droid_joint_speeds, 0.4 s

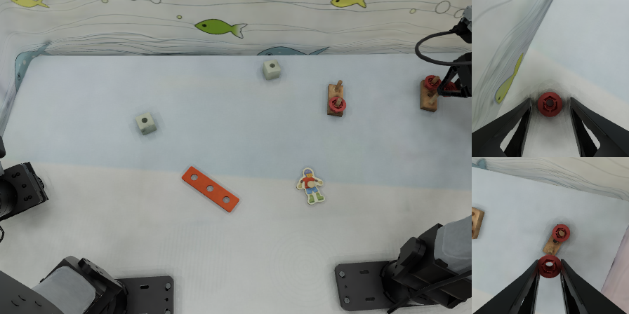R joints -32 104 74 -51 -14 -44, 328 -387 74, 26 13 -96, 23 -97 -7, 33. L joints 48 71 25 -19 11 22, 188 392 19, 41 18 -89, 40 -92 0, 58. Camera -8 50 574, 40 -5 -92, -7 -100 3

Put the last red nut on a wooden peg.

[0.04, 0.03, -0.05, 0.08, 0.07, -0.01, 0.77, 0.00, 0.00, 0.00, 0.00, 0.00, 0.00, 0.41]
